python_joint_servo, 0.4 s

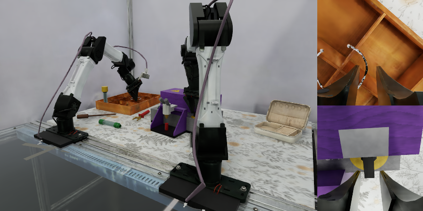R joints 33 100 76 -51 15 41, 310 -130 105, 38 -7 -92, -18 -98 0, 25. L joints 11 130 107 -48 32 54, 502 339 62, 38 -44 -81, -75 -66 0, 23. Camera -482 -471 350, 81 53 -26, 55 -84 -1
right.servo_j([0.567, 1.737, 1.332, -0.891, 0.264, 0.713])
right.gripper.move(0.025)
left.servo_j([0.188, 2.270, 1.868, -0.830, 0.557, 0.939])
left.gripper.move(0.023)

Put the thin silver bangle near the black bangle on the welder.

right.servo_j([0.584, 1.674, 1.353, -0.934, 0.279, 0.677])
left.servo_j([0.189, 2.269, 1.849, -0.806, 0.558, 0.937])
left.gripper.move(0.020)
